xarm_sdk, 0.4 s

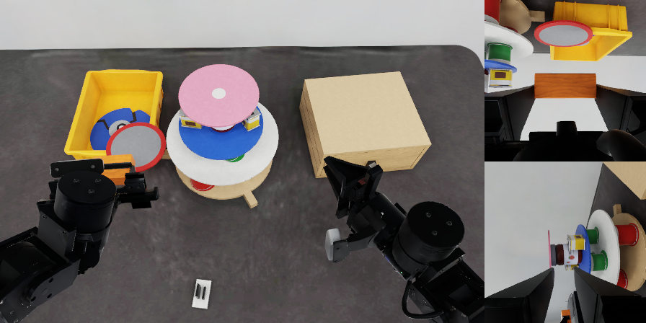R 304 -143 217, 86 50 -13, -11 -6 -99, 20. L 306 212 196, 86 7 -51, -8 100 0, 64. Camera 6 -3 734, 51 0 -86, -1 -100 -1
right.set_servo_cartesian([304.1, -143.0, 217.5, -97.5, 0.1, -60.0])
right.set_gripper_position(197)
left.set_servo_cartesian([305.5, 211.6, 196.3, -179.7, 59.5, -174.9])
left.set_gripper_position(619)

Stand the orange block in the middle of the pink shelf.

right.set_servo_cartesian([305.0, -143.9, 219.4, -97.2, 0.0, -60.2])
right.set_gripper_position(198)
left.set_servo_cartesian([324.2, 170.9, 244.5, -180.5, 59.5, -176.7])
left.set_gripper_position(221)
